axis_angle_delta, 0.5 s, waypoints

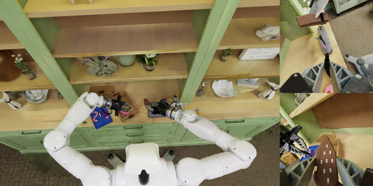R 473 -77 224, 58 74 -34, 61 -68 -42, 40. L 480 73 196, 6 -78 -62, -92 20 -34, 9. Camera -85 4 1265, 54 -2 -84, -7 -100 -2

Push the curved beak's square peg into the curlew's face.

right position: 0.4 2.3 11.5; rotation: 0.48 -0.44 0.76 23.3; gripper: 0.0
left position: -0.5 -4.8 0.7; rotation: -0.75 0.62 0.23 28.4; gripper: 0.0
